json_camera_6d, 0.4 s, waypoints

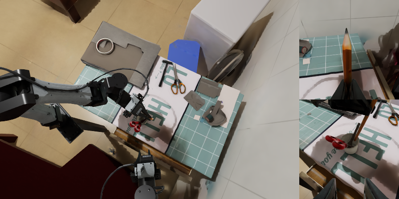R -20 207 645, -10 -72 69, 99 -11 2, 32. L -5 70 669, 79 60 12, -58 80 -18, 7. Camera 815, 0 -22 -97
{"right": {"position": [-0.020, 0.207, 0.645], "rotation": [-0.061, -0.689, -0.722, 0.994, -0.111, 0.022], "gripper": 0.032}, "left": {"position": [-0.005, 0.070, 0.669], "rotation": [0.207, -0.072, -0.976, -0.576, 0.797, -0.181], "gripper": 0.007}}

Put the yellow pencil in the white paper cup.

{"right": {"position": [-0.020, 0.207, 0.645], "rotation": [-0.061, -0.690, -0.722, 0.994, -0.111, 0.022], "gripper": 0.032}, "left": {"position": [-0.006, 0.070, 0.687], "rotation": [0.213, -0.069, -0.975, -0.575, 0.797, -0.182], "gripper": 0.000}}
